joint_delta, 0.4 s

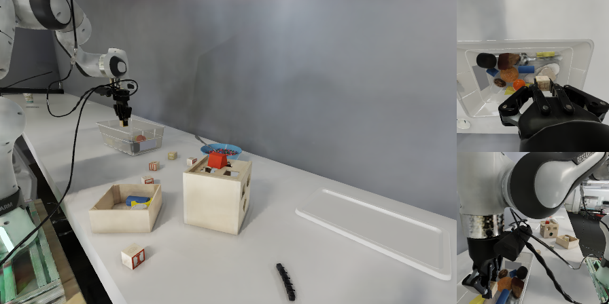R joints 34 22 8 -100 -3 122 37, 494 426 112, -1 1 -100, -11 99 1, 30. Camera 59 -748 357, 68 66 -32, 70 -71 4

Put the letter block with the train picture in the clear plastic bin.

R511593495582476510505470
